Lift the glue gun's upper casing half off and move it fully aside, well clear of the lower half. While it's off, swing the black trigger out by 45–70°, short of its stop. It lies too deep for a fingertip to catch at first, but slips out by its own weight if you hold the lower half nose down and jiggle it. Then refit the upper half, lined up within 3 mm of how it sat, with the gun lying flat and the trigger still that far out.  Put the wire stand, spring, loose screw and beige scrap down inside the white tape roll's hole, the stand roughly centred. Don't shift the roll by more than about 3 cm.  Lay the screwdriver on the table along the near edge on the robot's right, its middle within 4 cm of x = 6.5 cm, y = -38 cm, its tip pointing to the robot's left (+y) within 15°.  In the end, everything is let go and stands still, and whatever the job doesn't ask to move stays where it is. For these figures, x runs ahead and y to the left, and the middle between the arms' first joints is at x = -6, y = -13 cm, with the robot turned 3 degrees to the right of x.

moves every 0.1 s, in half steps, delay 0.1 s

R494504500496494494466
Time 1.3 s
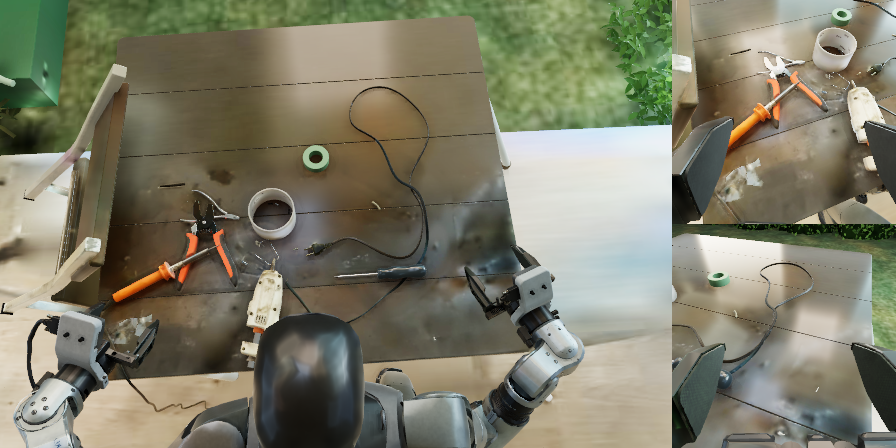C572 R559713303459528587591504542082e553722235 L422693279529555578594497466082e422683207

R488508499495486490466
R478514501491478481479
R474516501489472479500e537470486
R470518500485468475500e545462486
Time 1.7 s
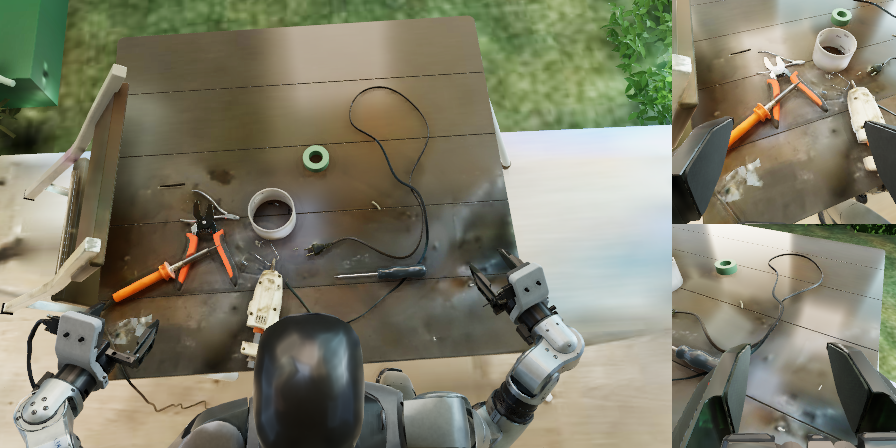C572 R557715303455535582587499549048e555720235 L422693279529555578594497466082e422683207

R464518500485464477500
R462516502487464479500
R466518500487466477500
R468518500487466475500e538458510
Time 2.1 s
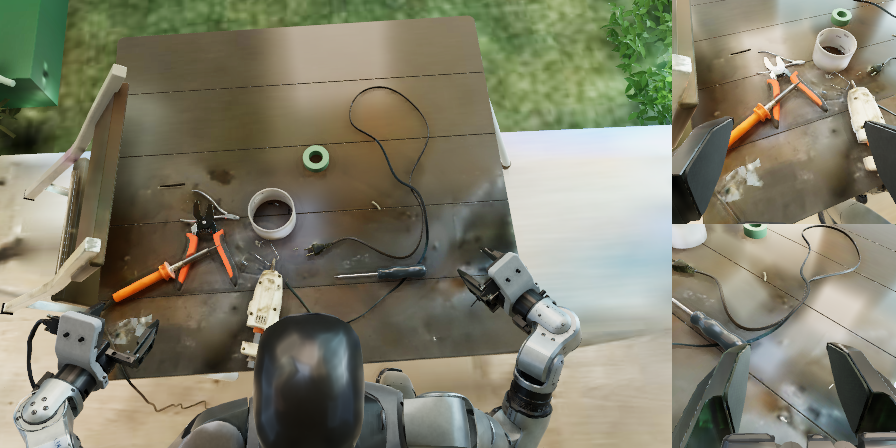C572 R552718303446550568575492566048e562714234 L422693279529555578594497466082e422683207

R470518502487468475500e537454512
R468518500487466477500
R466518500487468479500
R470516502487468477500
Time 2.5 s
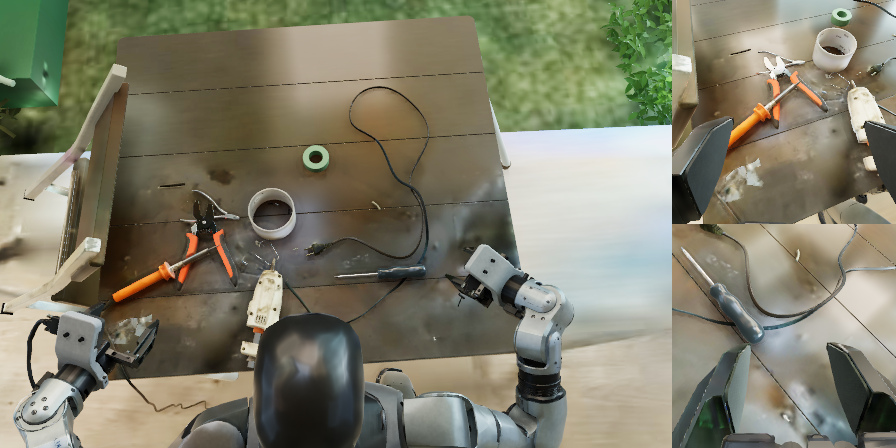C572 R546722303443564551558488580048e568707237 L422693279529555578594497466082e422683207

R472516502485468475500e524452537
R476518503485468475500e522448539
R472518500485468477500
R468518500487468479500
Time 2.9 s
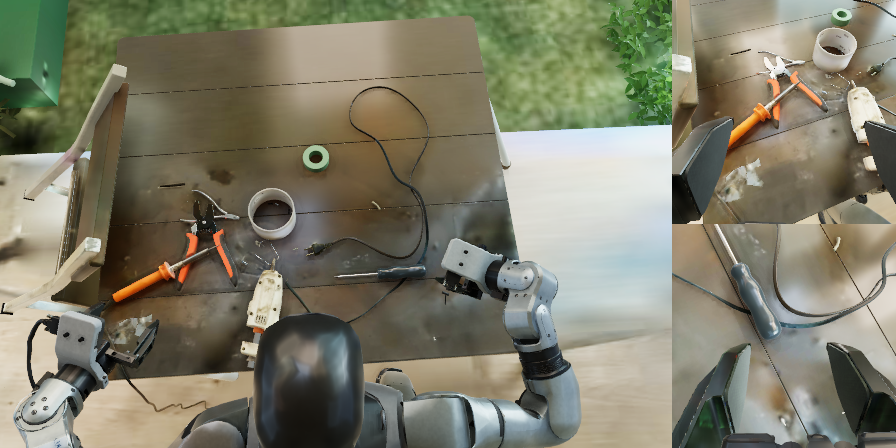C572 R541725304445577533538488592048e572699244 L422693279529555578594497466082e422683207

R472518498485468477500
R476520499485470475500e499460552
R482518501487472475500e497460550
R488514499489482483500
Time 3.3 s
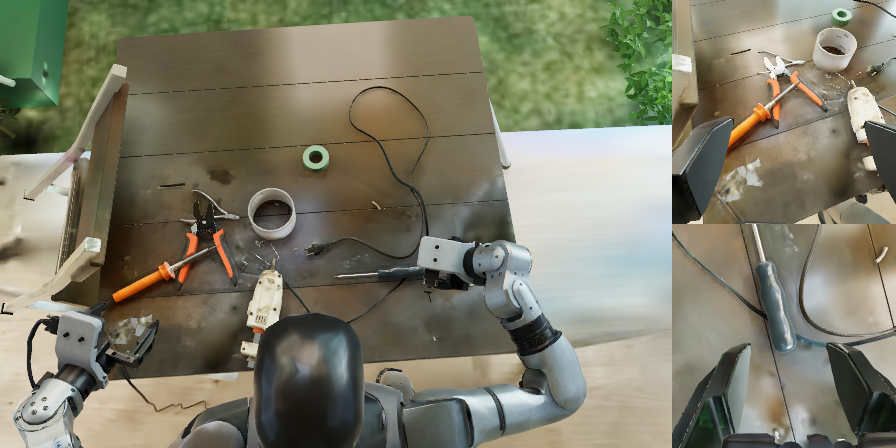C572 R536728304452586516517491598048e572694253 L422693279529555578594497466082e422683207

R486512497491484487500
R490508501493486488500
R490504507495486486500
R494504508497490488500e493480526
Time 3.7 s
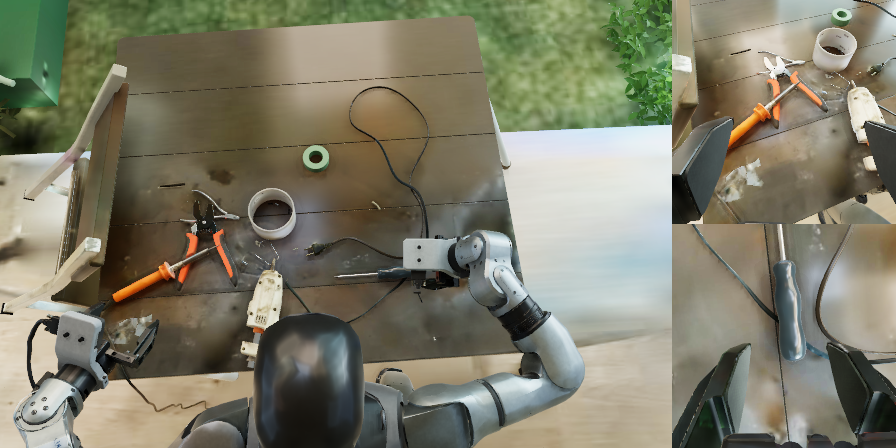C572 R532730303458591505504496600048e571691259 L422693279529555578594497466082e422683207

R496504508497490488500e493476524
R494504504495488490500
R488504503494490494500
R496500506498494496500
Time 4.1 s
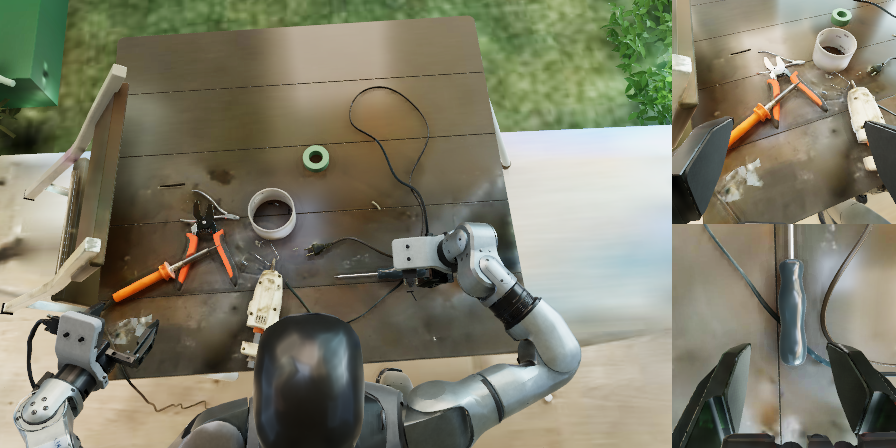C572 R531732303465594498496500600048e569689263 L422693279529555578594497466082e422683207

R501494510
R501490512
R499488514506502500500
R499486514506502500500
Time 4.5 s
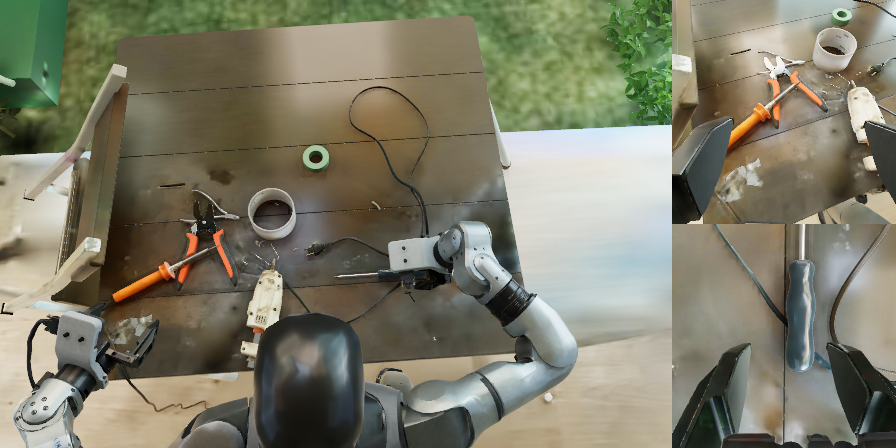C572 R530733302466594495494503600048e569689264 L422693279529555578594497466082e422683207

R499486514506502500500e500488502
R499486514506502500500
R499488512506502502500
R497488510506500504500
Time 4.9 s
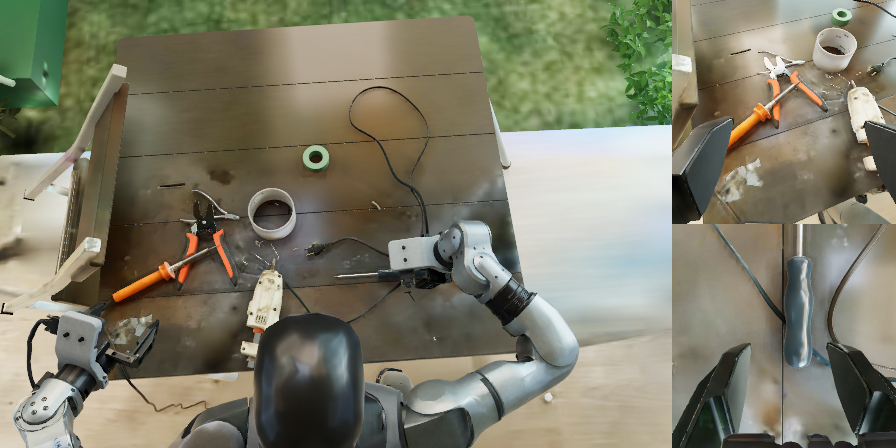C572 R531733302468595496495503600048e569688264 L422693279529555578594497466082e422683207

R497488512506500502500
R497486512
R499486512
R499486512
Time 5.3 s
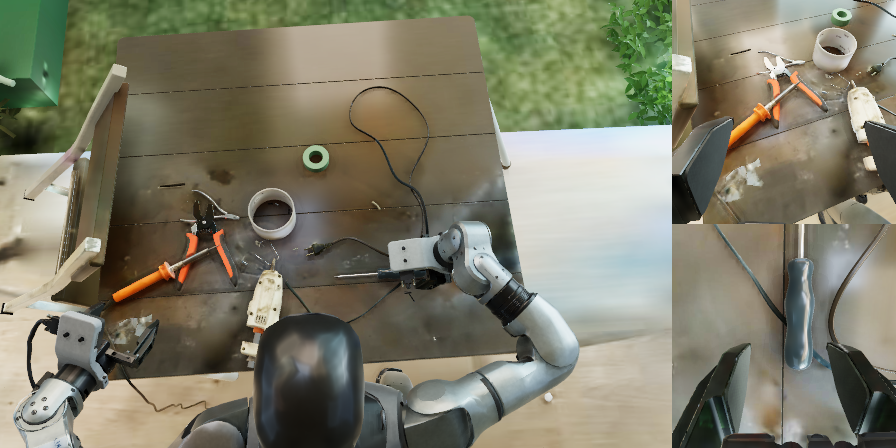C572 R531733302467594496494502600048e569688264 L422693279529555578594497466082e422683207

R499486512
R487500515506506502500
R479512519508510502500
R481512519508510502500
R489510519508508500500
R491510516508506500500
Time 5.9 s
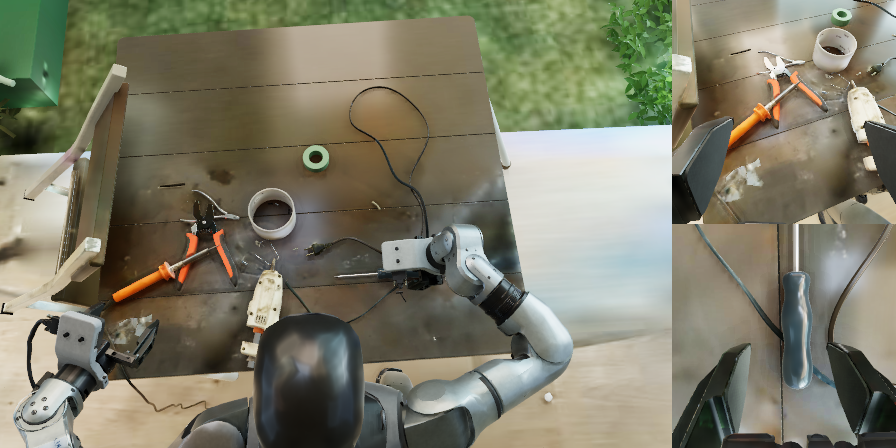C572 R528736303466594497497502600048e568690265 L422693279529555578594497466082e422683207

R491510514506504500500
R493508514506504500500e498496506
R493506516506504500500e498496508
R493500514504504502500
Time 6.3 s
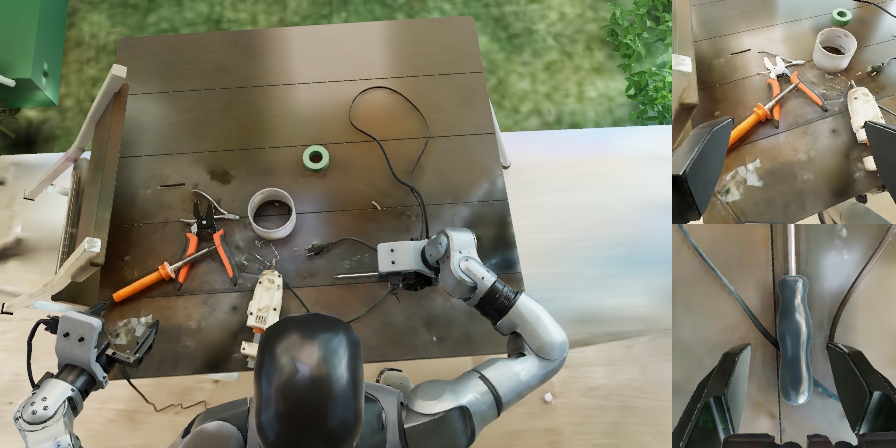C572 R526740303467594499499501600048e567692266 L422693279529555578594497466082e422683207

R491500512
R493500512
R493500514506502502500
R497498512
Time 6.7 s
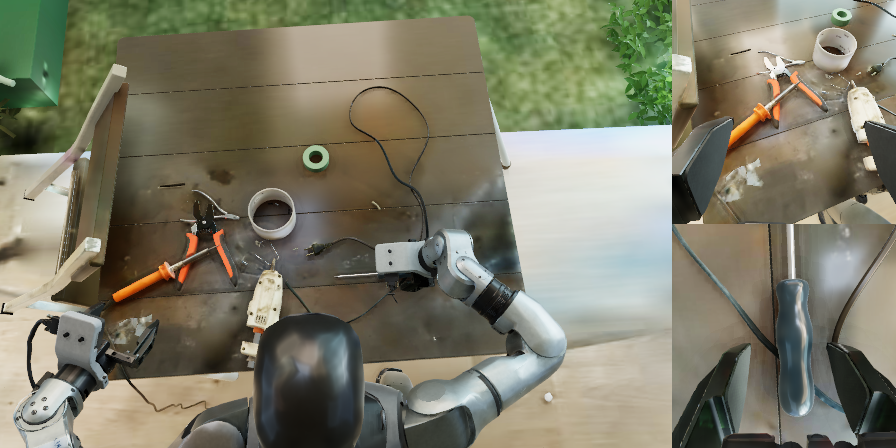C572 R525742303466594499500501600048e566692267 L422693279529555578594497466082e422683207

R497494512
R499490512
R497488514
R497488514
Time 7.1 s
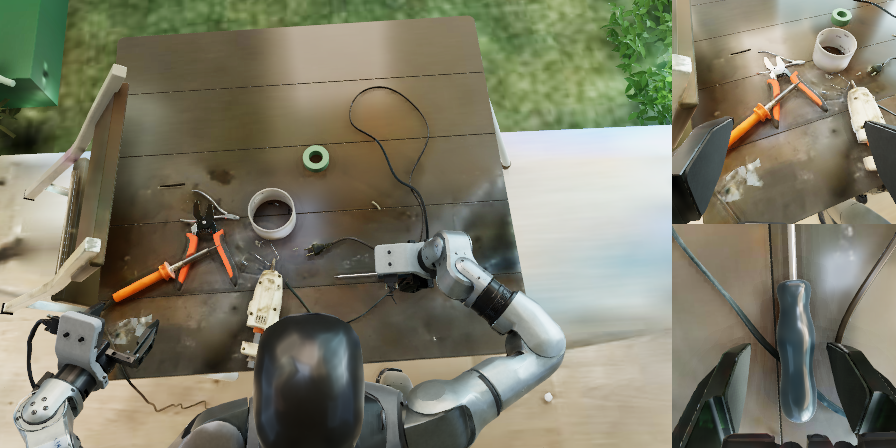C572 R525743303466594499500501600048e566693266 L422693279529555578594497466082e422683207

R497488514
R499488514
R499488514
R499490512
R499490512
R499490512
